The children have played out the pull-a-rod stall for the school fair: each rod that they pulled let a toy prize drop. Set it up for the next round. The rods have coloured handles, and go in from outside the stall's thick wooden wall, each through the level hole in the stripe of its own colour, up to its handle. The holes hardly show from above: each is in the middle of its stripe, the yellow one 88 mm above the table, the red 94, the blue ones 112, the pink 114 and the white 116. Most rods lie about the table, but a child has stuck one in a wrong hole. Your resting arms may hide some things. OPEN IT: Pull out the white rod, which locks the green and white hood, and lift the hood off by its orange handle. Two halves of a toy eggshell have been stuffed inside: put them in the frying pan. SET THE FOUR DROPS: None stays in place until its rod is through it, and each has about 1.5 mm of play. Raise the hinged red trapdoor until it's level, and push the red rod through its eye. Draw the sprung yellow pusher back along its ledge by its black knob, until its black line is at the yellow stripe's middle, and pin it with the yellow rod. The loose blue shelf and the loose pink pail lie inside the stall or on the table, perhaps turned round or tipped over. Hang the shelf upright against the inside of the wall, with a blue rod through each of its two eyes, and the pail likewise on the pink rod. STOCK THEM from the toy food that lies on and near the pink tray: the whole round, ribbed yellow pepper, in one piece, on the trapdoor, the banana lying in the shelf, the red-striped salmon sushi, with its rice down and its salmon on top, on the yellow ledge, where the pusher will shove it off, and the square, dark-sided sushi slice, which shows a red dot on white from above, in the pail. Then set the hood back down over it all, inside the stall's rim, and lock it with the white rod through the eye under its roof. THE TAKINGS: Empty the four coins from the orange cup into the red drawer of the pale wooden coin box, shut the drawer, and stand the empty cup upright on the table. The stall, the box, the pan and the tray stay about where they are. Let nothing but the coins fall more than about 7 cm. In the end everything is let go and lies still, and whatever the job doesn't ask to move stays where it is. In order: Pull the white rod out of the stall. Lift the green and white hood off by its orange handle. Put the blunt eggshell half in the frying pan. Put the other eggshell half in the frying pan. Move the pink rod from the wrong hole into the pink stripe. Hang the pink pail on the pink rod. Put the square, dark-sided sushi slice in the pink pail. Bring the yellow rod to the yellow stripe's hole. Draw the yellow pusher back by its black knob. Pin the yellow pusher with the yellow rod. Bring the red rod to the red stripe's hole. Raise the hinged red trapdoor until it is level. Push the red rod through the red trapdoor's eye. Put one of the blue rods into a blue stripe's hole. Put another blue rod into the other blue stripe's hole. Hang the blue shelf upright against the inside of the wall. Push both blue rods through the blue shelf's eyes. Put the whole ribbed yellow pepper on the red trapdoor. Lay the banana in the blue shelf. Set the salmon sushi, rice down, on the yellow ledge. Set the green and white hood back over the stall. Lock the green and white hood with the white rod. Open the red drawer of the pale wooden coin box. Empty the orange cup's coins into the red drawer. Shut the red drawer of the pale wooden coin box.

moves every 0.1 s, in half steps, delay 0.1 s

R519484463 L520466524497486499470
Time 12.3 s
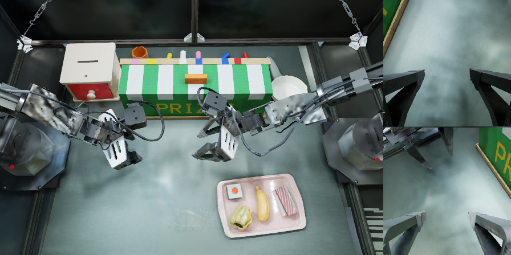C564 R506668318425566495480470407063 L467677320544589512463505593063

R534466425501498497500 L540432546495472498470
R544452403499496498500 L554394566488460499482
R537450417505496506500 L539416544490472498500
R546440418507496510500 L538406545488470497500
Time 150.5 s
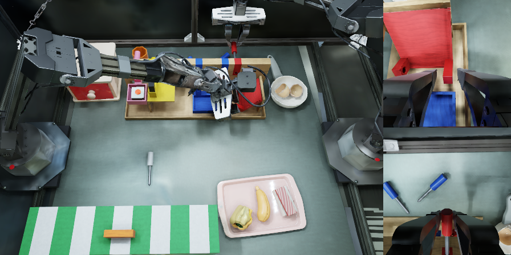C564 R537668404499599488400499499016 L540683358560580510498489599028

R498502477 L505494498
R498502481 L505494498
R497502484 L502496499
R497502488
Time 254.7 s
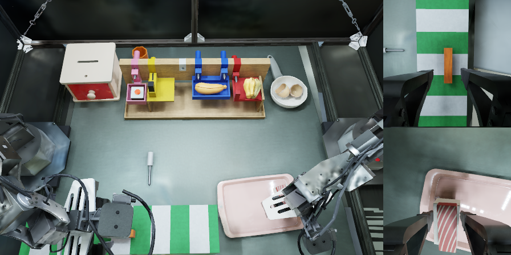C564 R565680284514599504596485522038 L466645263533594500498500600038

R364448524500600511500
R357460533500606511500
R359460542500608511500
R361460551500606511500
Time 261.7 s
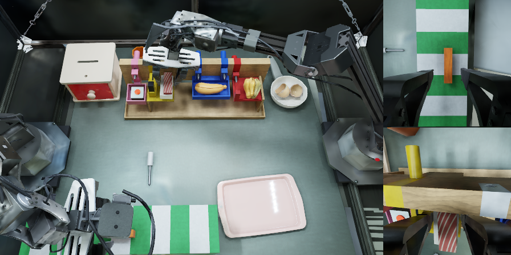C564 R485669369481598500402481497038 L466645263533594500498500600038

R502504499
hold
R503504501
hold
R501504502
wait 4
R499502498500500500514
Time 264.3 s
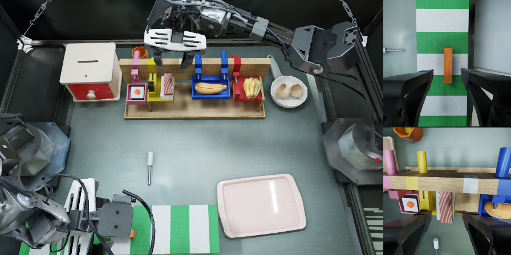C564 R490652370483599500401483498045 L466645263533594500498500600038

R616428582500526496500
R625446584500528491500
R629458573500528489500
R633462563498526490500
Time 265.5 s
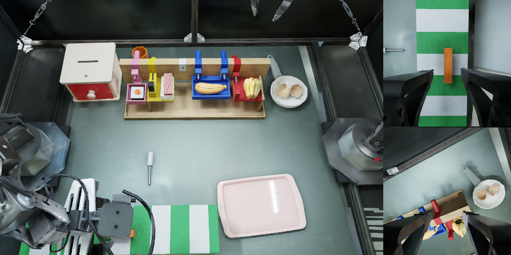C564 R553631397497600502409497541045 L466645263533594500498500600038

R505506496
R503506497
R504506498
R504506498
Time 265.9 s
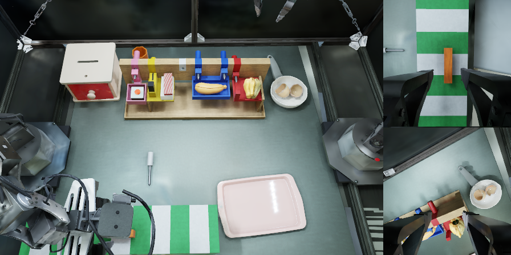C564 R554632396498600501409498542045 L466645263533594500498500600038

R502506499
hold
R500504500
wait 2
L510526502501498502500
L519550507501496502500
L517558508
L515552509
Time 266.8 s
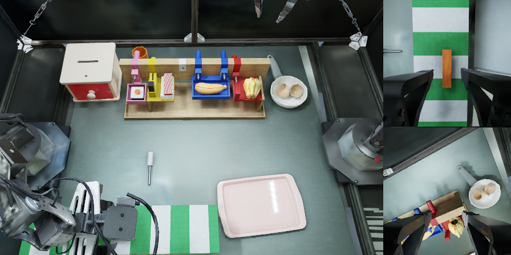C564 R554632396498600501409498542045 L467649263533594500498501600038

L506538499500500500500
L499528494500504500500
L498518495
L499510498
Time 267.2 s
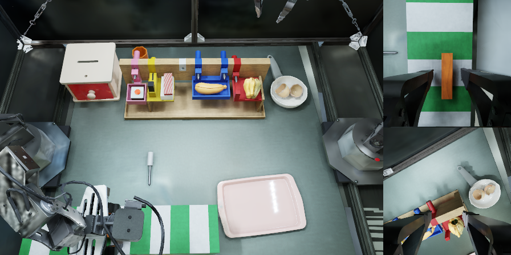C564 R554632396498600500409498542045 L468655262533594500498501600038

L498508501
L497506499
L498506501
L496506502
L496504500
hold
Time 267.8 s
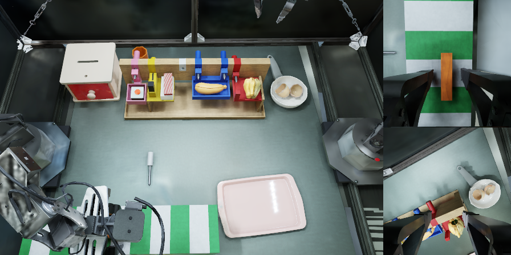C564 R554632396499600500409499542045 L468656262533595500498501600038

hold
hold
hold
hold
L500500500500500500463
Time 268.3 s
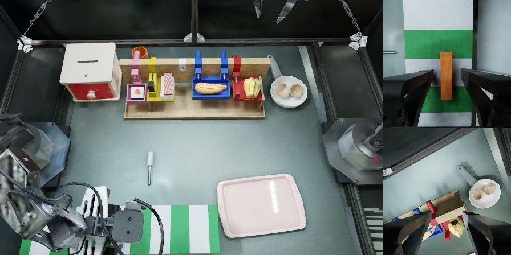C564 R554632396499600500409499542045 L468656262533595500499501600038

L502500499500500500463
L502500499500500500477
L500500500500500500488
L502498499499498498488
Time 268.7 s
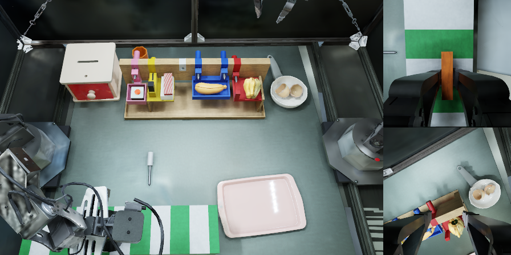C564 R554632396499600500409499542045 L468656262533595500499501600014

L503500501500500500488
L505464498497500497490
L507428497494500496490
L534418513497498497490
L563422533498496501490
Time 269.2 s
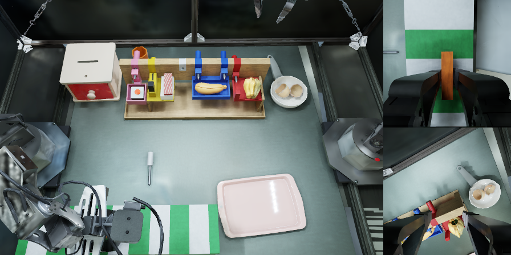C564 R554632396499600500409499542045 L468651262532595500500500600014

L585432558499492503490
L594436572499492503490
L592438579498492501490
L587436582498494501490
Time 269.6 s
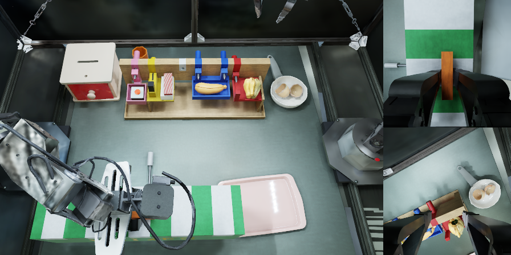C564 R554632396499600500409499542045 L481641272530595501498499600014

L580436589498494501490
L576438595496496500490
L568436599495496498490
L563436606
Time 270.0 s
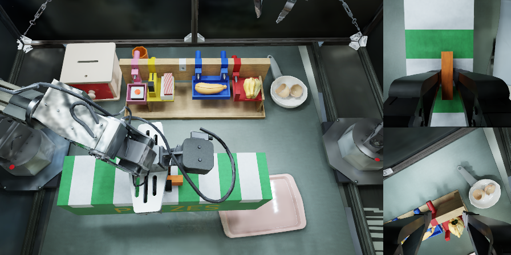C564 R554632396499600500409499542045 L495633287528596502496499600014

L553436608
L547436610
L540440614498502495490
L534444619498502495490
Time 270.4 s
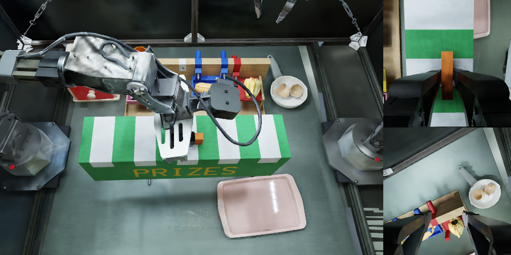C564 R554632396499600500409499542045 L504624306527596501496500600014

L526450622497502493490
L522454622499502492490
L514468625499502492490
L511478627500502491490
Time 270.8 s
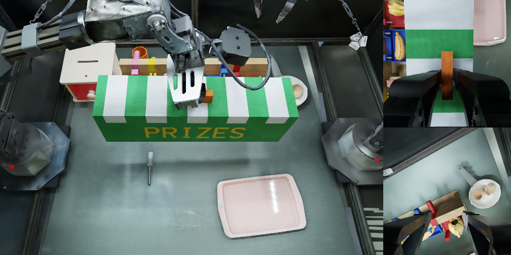C564 R554632396499600500409499542045 L508619328528596500498500600014

L502496622499502492490
L498508617499502492490
L494508599500500491490
L493508582499500492490
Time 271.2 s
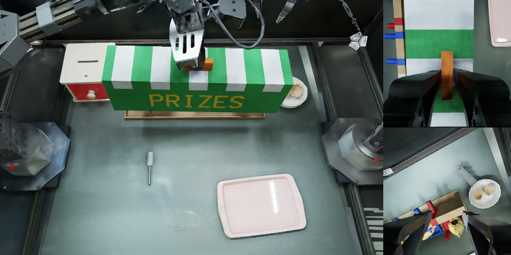C564 R554632396499600500409499542045 L509621349530595500500500600014

L492512552500500491490
L494520531500500491490
L498534514500500496490
L500542504
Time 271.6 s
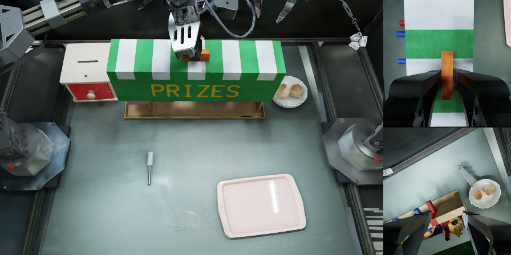C564 R554632396499600500409499542045 L508626358532595500500500600014

L499520503
L496498502
L496482500
L496476502
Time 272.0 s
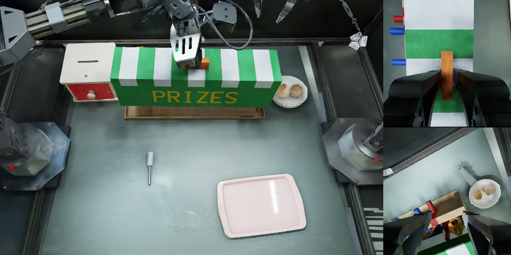C564 R554632396499600500409499542045 L508635359531595500500500600014

L498474501499498494490
L496474502499498494490
L498476501
L498482501
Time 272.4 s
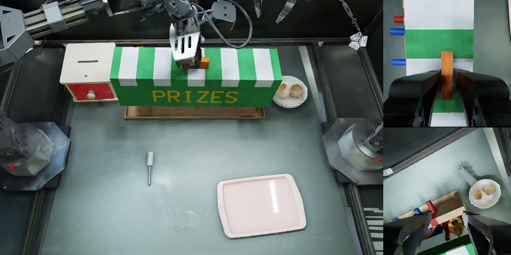C564 R554632396499600500409499542045 L508633359532595500500500600014

L500492500
L500496500
hold
L502496499
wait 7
L501508502
L501516502
L502524504499500503490
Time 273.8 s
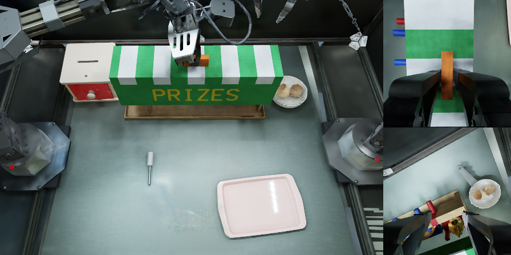C564 R554632396499600500409499542045 L508632359534594500500500600014

L499532503
L499538503499500507490
L498542505499500507490
L498552505499500507490
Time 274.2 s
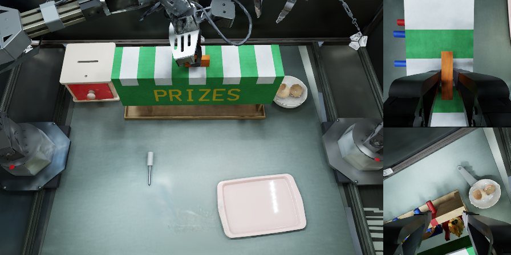C564 R554632396499600500409499542045 L508633359534594501499500600014

L498560505496500506490
L497568508498500505490
L496572511498500505490
L495568509
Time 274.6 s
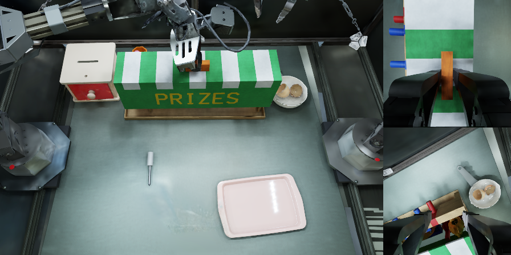C564 R554632396499600500409499542045 L509639360534594501499500600014

L494568507499500507490
L495558504498500505490
L494552505498502505490
L495546504498502505490
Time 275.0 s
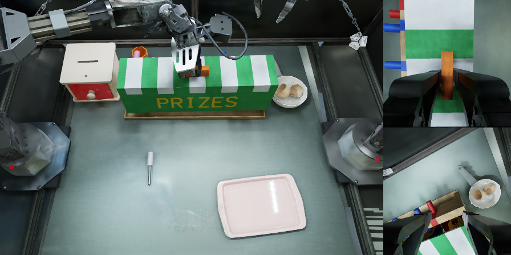C564 R554632396499600500409499542045 L509645361534594501498500600014

L495546504496500506490
L495544502498500505490
L492544501499500507490
L493540499498502505490
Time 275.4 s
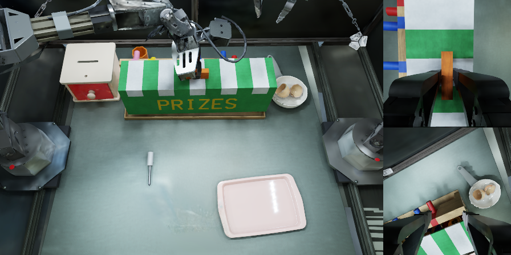C564 R554632396499600500409499542045 L509648362534594501498500600014

L492540501499502507490
L493532499498502505490
L492524501499500503490
L493524499
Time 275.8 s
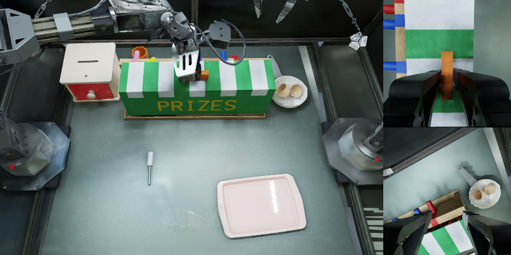C564 R554632396499600500409499542045 L509650362534594501498500600014

L493522499
L494516501
L493516499
L493516499
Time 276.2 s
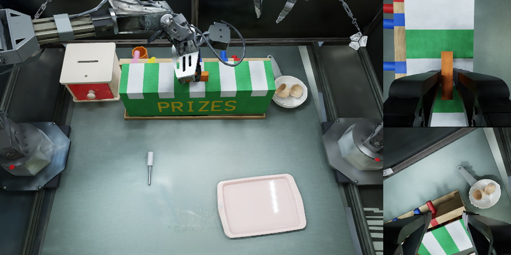C564 R554632396499600500409499542045 L508651362534594501498500600014

L496512500
L496508502
L498508501
L500506500
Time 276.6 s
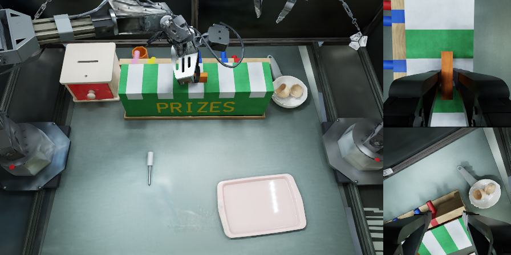C564 R554632396499600500409499542045 L508653362533594500498500600014

L499506498
L499506498
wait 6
L500508500
L500516500499502503490
L500516500
L500508500
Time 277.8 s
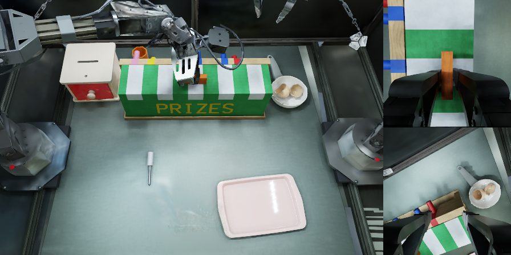C564 R554632396499600500409499542045 L508654362532595500499500600014

L498506501501500502522
L500506500500500500522
L500506500500500500517
hold
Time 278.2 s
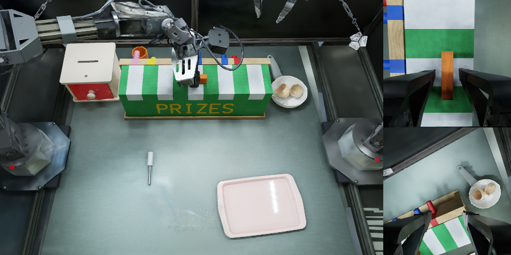C564 R554632396499600500409499542045 L508655362532595500499500600033

hold
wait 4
L501464502501500497500
L504430505504498494500
L506406489500494496500
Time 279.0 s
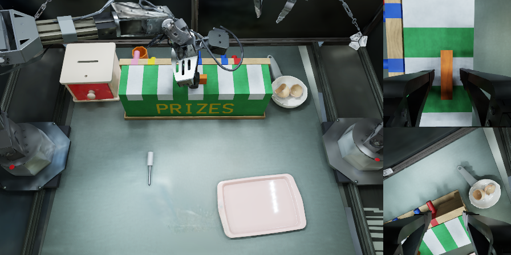C564 R554632396499600500409499542045 L507655361531595500499501600035

L507388471498490496500
L488440435487460506500
L474496402478434514500
L461544388478420519500
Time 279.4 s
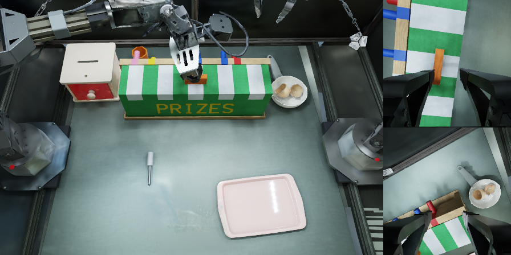C564 R554632396499600500409499542045 L507644358530596500486504599035

L451566391480418520500
L442574399487416519500
L436576406490414517500
L428574412494416516500
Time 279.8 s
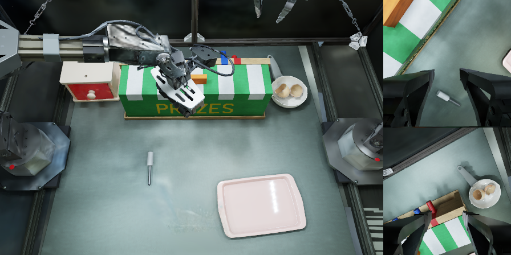C564 R554632396499600500409499542045 L498657336515599499430511570035

L422574419498418514500
L428564442501432513500
L438550464502446510500
L463528486502472505500
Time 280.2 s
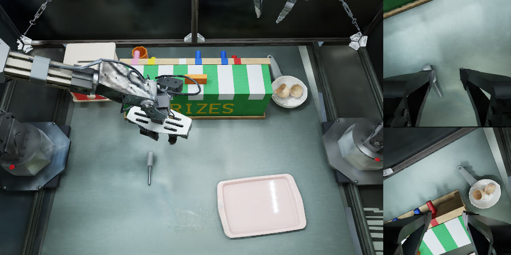C564 R554632396499600500409499542045 L485670323506600502404505527035

L484508498503490501500
L494500501
L496496502
L496496502
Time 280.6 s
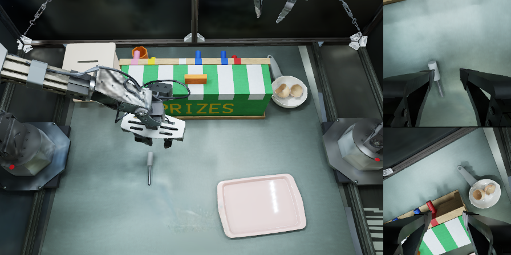C564 R554632396499600500409499542045 L482673322504600503402503519035

L496496502
hold
hold
hold
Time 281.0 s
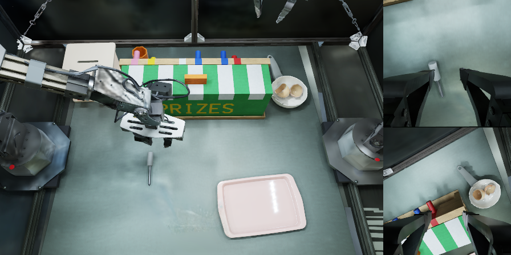C564 R554632396499600500409499542045 L482673322505600504402504519035

hold
L480520485502482504500
L459542472502464505500
L458566475503468507500
L471576484502482505500
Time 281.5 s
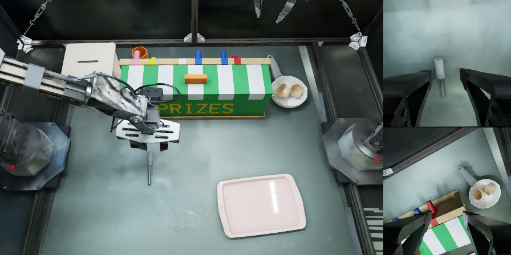C564 R554632396499600500409499542045 L478677320502600505400502505035

L484568498502492505500
L492558506502496504500
L497542503
L499534503500500500500
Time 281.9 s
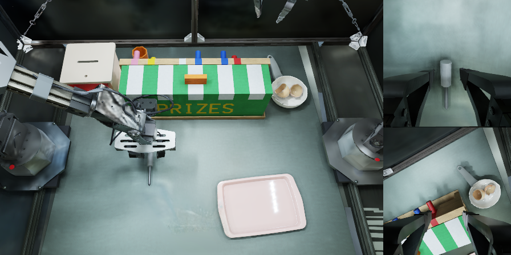C564 R554632396499600500409499542045 L475686319500600507400501499035

L498524501
L498516501
L496512502
L495510502
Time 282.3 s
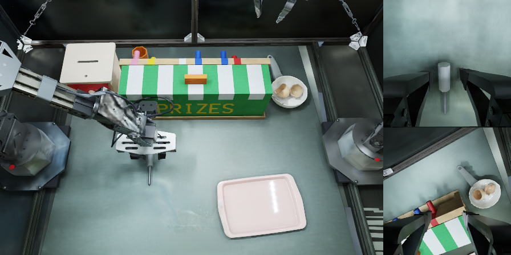C564 R554632396499600500409499542045 L476689319502600507400502499035

L495510502
L495510502
L496508502
L498506501
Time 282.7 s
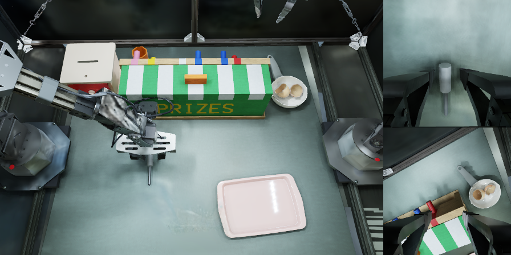C564 R554632396499600500409499542045 L476689319501600507400501499035

L498504501
L498504501
L498504501
L498504501
L498504501
hold
L497504499
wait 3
L497504499
L498504501
L506496499500500500500
L514488498501500497500
L514490498500500496466
L513490501498500496466
L513492499498500496480
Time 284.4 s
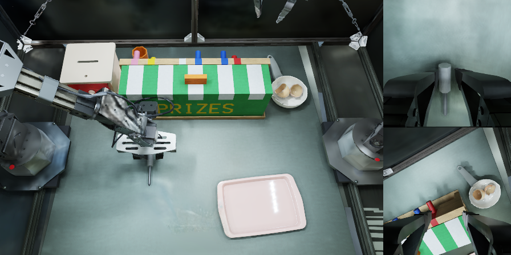C564 R554632396499600500409499542045 L476689319501600507400501499018

L511492500499500498487
L513492499501500497487
L513492499501500497487
L508470499498502496490
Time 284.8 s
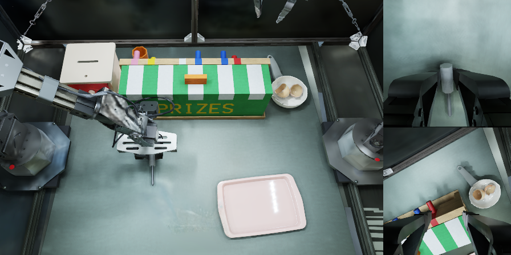C564 R554632396499600500409499542045 L476689319501600507400501499015

L504448498
L520416515498498495490
L539394533497494493490
L552390553493492494490
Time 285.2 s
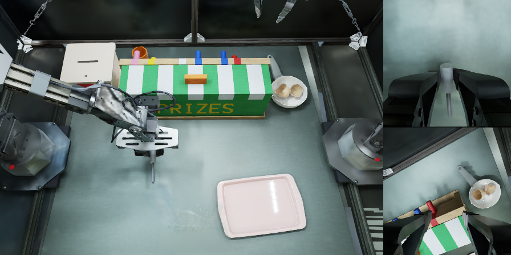C564 R554632396499600500409499542045 L479680319502600506400502499015

L555392563493492494490
L554390566492496493490
L550388567492496493490
L548396577491498491490
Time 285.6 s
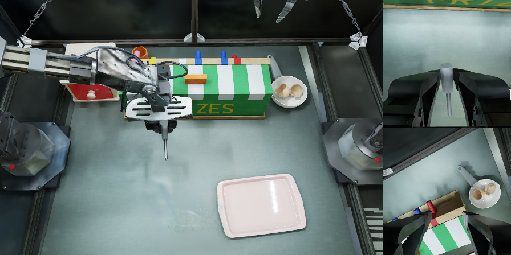C564 R554632396499600500409499542045 L487664328505600502400505496015

L546402587491500489490
L544418603491500484490
L543430615492500482490
L539454625494498481490
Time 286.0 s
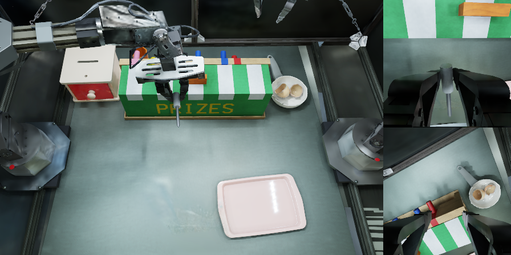C564 R554632396499600500409499542045 L496646345512599496401512497015

L536468629495500480490
L530482636498498481490
L523488639500498480490
L515488640504498479490
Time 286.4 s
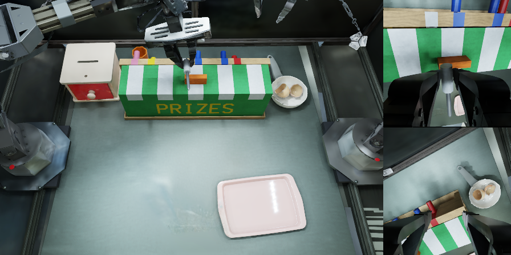C564 R554632396499600500409499542045 L502642367523597493403522497015

L506488640503498477490
L497492640505498478490
L492496639507500477490
L487514633510500478490
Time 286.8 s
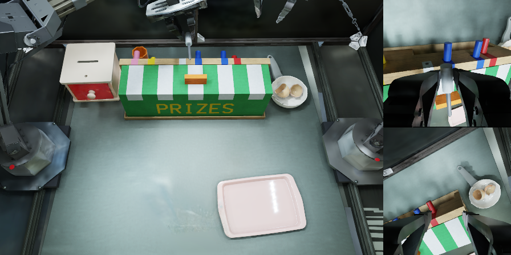C564 R554632396499600500409499542045 L503642388532595494405532497015

L483530628511498480490
L482566598507496486490
L482592567504498489490
L493572523503500492490
